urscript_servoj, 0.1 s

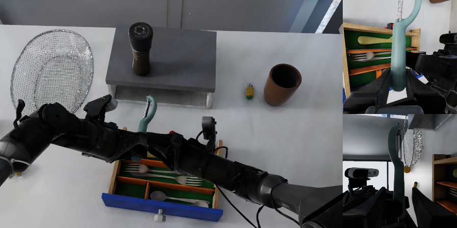R joints 34 108 -42 -38 -61 105, 321 38 161, 43 89 -14, -2 -15 -99, 42. L joints -20 93 -60 -49 52 9, 299 69 158, 11 -63 -77, -7 -78 63, 24. Camera 5 7 861, 49 -1 -87, 2 -100 3
servoj([0.5940, 1.8921, -0.7244, -0.6659, -1.0648, 1.8350]) # right
rq_move(148) # right
servoj([-0.3494, 1.6152, -1.0435, -0.8528, 0.9033, 0.1642]) # left
rq_move(195) # left

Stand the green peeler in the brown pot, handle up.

servoj([0.6357, 1.9348, -0.8042, -0.6138, -1.0155, 1.8337]) # right
rq_move(255) # left
